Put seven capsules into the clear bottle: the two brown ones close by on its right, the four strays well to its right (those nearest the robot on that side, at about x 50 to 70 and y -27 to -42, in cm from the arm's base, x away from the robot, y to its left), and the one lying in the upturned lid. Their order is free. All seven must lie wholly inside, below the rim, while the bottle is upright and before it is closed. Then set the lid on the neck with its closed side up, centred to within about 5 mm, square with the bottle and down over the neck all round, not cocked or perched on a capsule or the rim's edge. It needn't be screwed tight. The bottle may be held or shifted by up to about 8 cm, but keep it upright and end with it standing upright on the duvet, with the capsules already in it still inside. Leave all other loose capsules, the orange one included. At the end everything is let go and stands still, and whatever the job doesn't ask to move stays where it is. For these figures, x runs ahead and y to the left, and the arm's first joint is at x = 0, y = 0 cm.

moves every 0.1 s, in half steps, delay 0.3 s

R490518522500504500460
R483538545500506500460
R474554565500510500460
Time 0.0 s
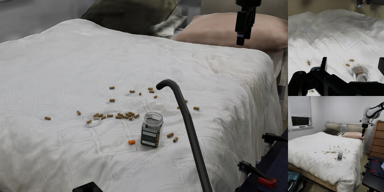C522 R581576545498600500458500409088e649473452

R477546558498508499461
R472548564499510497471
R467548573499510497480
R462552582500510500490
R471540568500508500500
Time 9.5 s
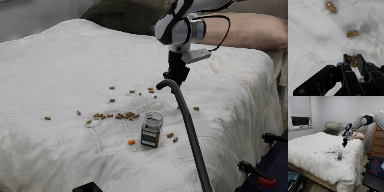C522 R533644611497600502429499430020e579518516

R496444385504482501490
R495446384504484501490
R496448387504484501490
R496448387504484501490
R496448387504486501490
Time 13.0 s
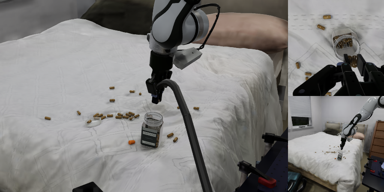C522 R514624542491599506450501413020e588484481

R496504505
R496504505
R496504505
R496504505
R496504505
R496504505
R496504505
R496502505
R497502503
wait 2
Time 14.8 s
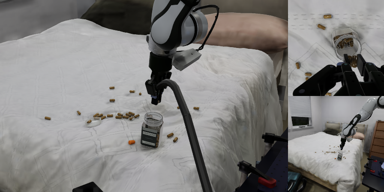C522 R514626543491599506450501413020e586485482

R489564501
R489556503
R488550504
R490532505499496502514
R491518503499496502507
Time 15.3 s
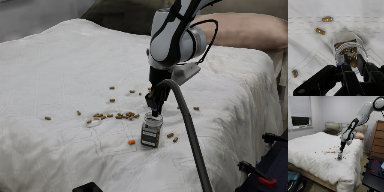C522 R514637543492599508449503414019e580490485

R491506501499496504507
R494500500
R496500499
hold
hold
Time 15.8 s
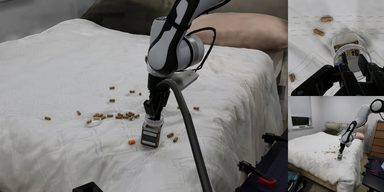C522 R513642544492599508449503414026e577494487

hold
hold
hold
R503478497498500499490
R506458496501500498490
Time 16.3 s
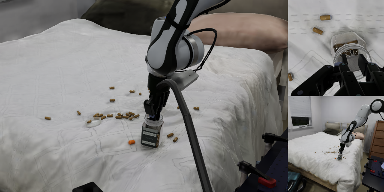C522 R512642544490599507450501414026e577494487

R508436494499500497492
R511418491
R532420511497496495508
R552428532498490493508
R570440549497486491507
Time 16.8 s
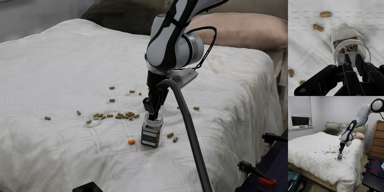C522 R511639544489599508450501413016e578492487

R581464561497484491500
R581482567497484491500
R576494568497482491500
R569506565495482490500
R560514567495482490500
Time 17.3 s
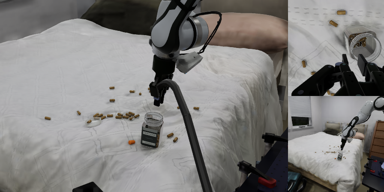C522 R517630554490599507455501410024e585488488

R555524569494482492500
R538524551496486492500
R536526550496488492500
R537528554496486492500
R542528563494484492500
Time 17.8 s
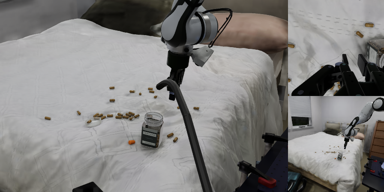C522 R530631567492600505465502406024e588489494

R535522552494488494500
R538524557494488494500
R539526560496486492500
R543528567496484492500
R533522551496488492500
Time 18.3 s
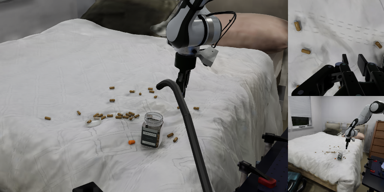C522 R538636578494600504472502404024e588493501

R535528554494488492500
R536532556494486492500
R539534560494484492500
R534530549496486492500
R530530544496488492500
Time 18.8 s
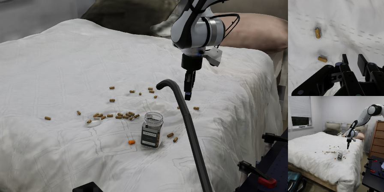C522 R545641589495600503479502402024e589499508

R522526535496488492500
R518524529496490492500
R516520527496492492500
R516516522496492492500
R515514520496492494500
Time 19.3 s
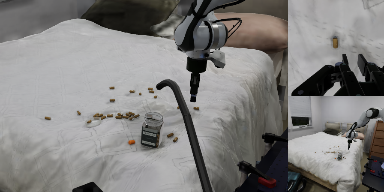C522 R551646597497600502486501401024e590505515

R513510517497494495500
R514510515497494495500
R514510515498494493500
R513508513496494492500
R508504509496496494500
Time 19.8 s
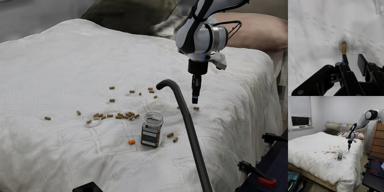C522 R553650601497600501490501401024e590508518

R507502504496498494500
R506500502497498495500
R506498500497498495500
R504498499497498495500
R504496499
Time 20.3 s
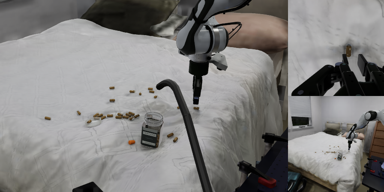C522 R554651603498600501491501400024e590510519

hold
hold
hold
hold
hold
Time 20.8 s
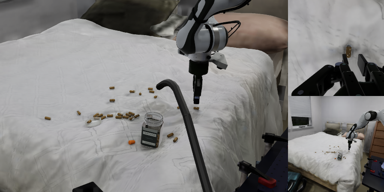C522 R555651603499600500494500400024e590510519

hold
hold
R498520499500498500500
R498538499500496500500
R497544501
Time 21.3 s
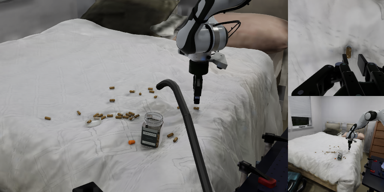C522 R555651603500600500492500400024e590510520

R499544504
R497538509
R496534511
R496532513506498502500
R496532511
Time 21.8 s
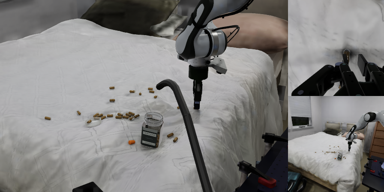C522 R555656602501600498493498400024e589513521

R496540511
R496550511
R496544511
R496540511
R496536511
R496532511
R496534511506498502476
R496534511506498502476
R496532511506498502478e496524511
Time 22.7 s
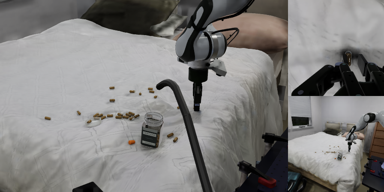C522 R555658602501600498493498400024e589515522

R497532514508498503488
R497530514508498503491
R497530514508498503491
R491488503508490503491
R483446494509484505491
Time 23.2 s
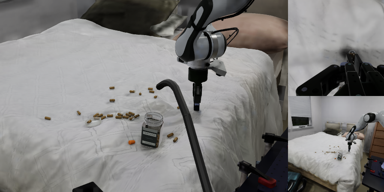C522 R555658601501600497493497400010e589514521

R468420470511476506491
R458396444508472507491
R456402418508472507491
R457416403506474506491
R462434399507474504491
R466446400505476504491
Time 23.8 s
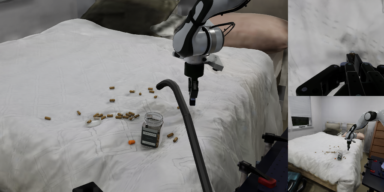C522 R549651600500600500501500400010e589510519

R467452403507476504491
R468452407507478504491
R468450407507478504491
R467448409507478504491
R467448409506480506491
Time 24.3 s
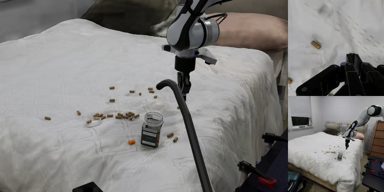C522 R539641585498600502514502401010e589499509

R467448409506480506491
R467450409506480506491
R467452411507482504491
R465460410507482504491
R463468409507482504491
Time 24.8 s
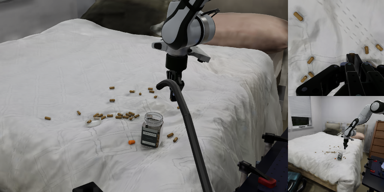C522 R529634570496600503526504404010e589493501

R466474413506484506491
R482480435506488506491
R487486445507490504491
R492490453505492504491
R491492457505492504491
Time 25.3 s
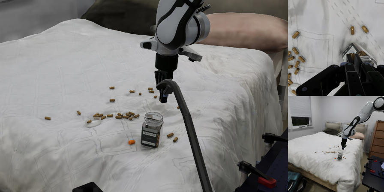C522 R519630556494600504537506407010e589488494

R491492459504494506491
R493492464504494506491
R498490468505496504491
R501490473505496504491
R501490473505496504491
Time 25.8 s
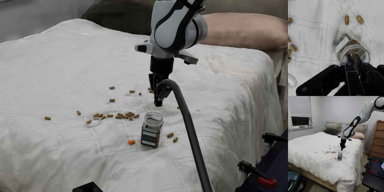C522 R515630549493600505542507409010e588488491

R501490473504496506491
R500490475503496505491
R503488478
R508488484
R508488488
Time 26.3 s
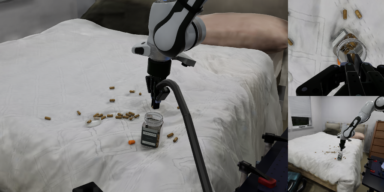C522 R513631545493600506544508411010e587488490

R510488489
R510488489
R510488489
R510488489
R507490492
R506494496
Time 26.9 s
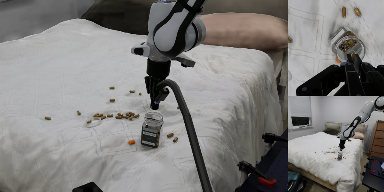C522 R512631544492600506545509411010e587487490

hold
hold
R499504504
R497504503
R497504503
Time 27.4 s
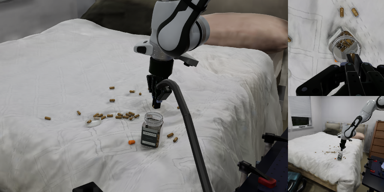C522 R514629542491599507545510411010e589485488

R497504503
R497504503
R497504503
R497504503
R497504503
R497504503
R497504503
R495502503
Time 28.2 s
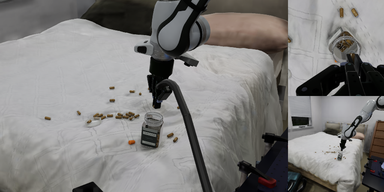C522 R514629543491599507544510411010e589485488

R495502503
R495502503
hold
hold
hold
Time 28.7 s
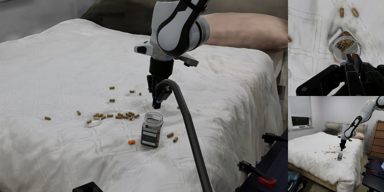C522 R514629543491599507545510411010e589486489

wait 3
R499520504501500496491
R497542509502502494491
R494560511
R492572512
R492576512
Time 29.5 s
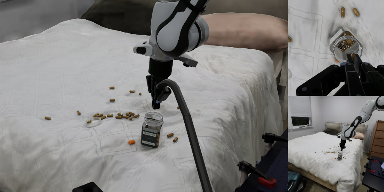C522 R513630543491599507545510411010e588487489

R492576512
R492552510503502499514
R493530508503502499507
R494510506502502501507
R496498505
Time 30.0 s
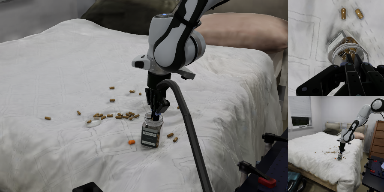C522 R513642544493600506545509411010e581493493

R497496503
R499496502
hold
hold
hold
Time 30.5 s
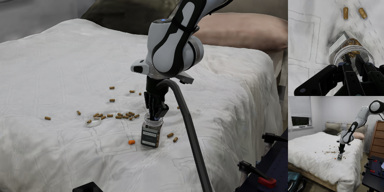C522 R512645545493600507545509411016e579495494

hold
hold
R505472497
R506446496
R507422492
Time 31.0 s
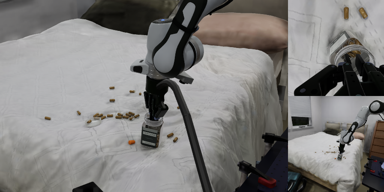C522 R512645545493599507545510411016e579495494

R513406485
R529412508496494494500
R542426531496486494500
R548444546494482492500
R552472560494478494508
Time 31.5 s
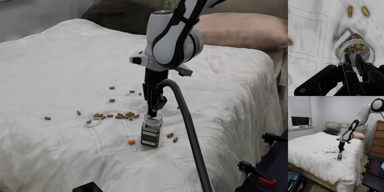C522 R510637547491599509544512411016e583492493

R547492566494474494508
R537504561494474494506
R530518563494474494500
R522530566492474493500
R518538565491474495500
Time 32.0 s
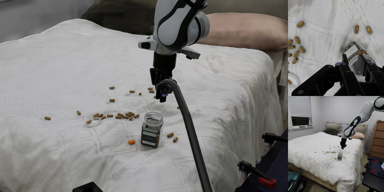C522 R519628558493599508551510415024e589488494

R518544571491474495500
R521546577491474495500
R519544574493474496500
R517544575493474496500
R517544575493472496500
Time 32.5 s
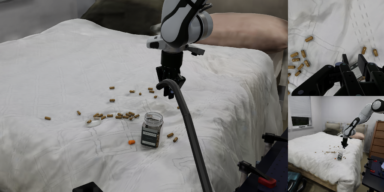C522 R526632572496600506562508422024e590492501

R516542573491474495500
R515546575491472497500
R514548572491474497500
R512548565492474497500
R504540546492480497500
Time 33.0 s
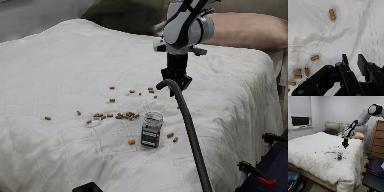C522 R532638587498600505571505430024e590500511

R499538535492480497500
R495532528492482497500
R494530523494482500500
R495526521494484500500
R496524518494486500500
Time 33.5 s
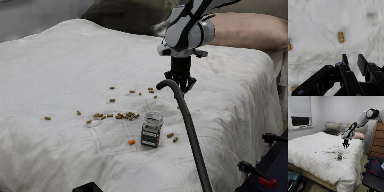C522 R537645598499600503578503437024e591508518

R496522513492488499500
R494520511492488499500
R495520509494488500500
R495520509494488500500
R494516506494488500500
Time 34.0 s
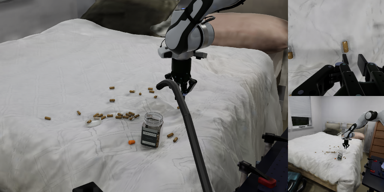C522 R538648602500600503581502441024e591512521

R493512502494490500500
R491510497494492500500
R489508494494492500500
R490506492494492500500
R492506493494492500500
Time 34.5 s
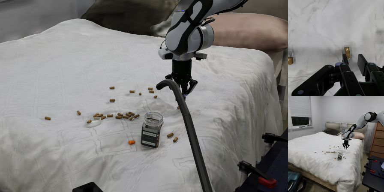C522 R539650605500600503582502443024e591514523

R491506495494494500500
R495506496
R496504499
hold
hold
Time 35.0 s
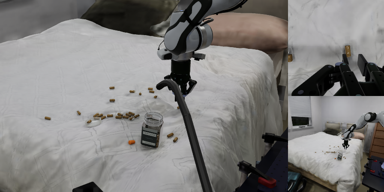C522 R538650604501600501584500445024e591515523

hold
hold
hold
hold
hold
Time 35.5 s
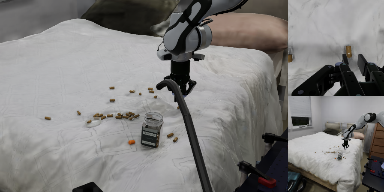C522 R538651604501600500584499446024e591516524

hold
R504506506500484500500
R507514511500468500500
R507522511500472500500
R505530510500482500500
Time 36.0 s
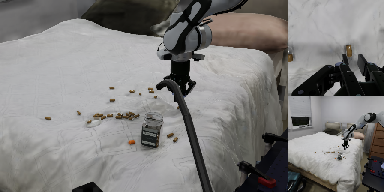C522 R537651604500600500584500446024e591517524

R503536509503492499500
R501536509
R499536510
R498536512
R497536514506496500500
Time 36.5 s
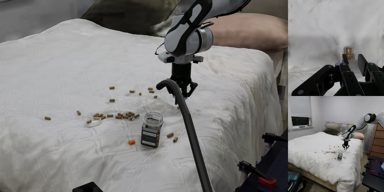C522 R539654604500600498590499456024e591518525

R497536516506496500500
R497528516506498500500
R497524516506498500500
R497520516506498500500
R497516516506498500500
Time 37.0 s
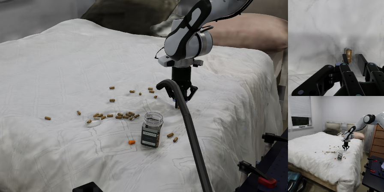C522 R539657604500600497590499457024e591521526

R497518516506498500476
R497518516506498500476
R497518514506498500479
R498516512506498500489
R498512512506498500491
R498512512506498500491
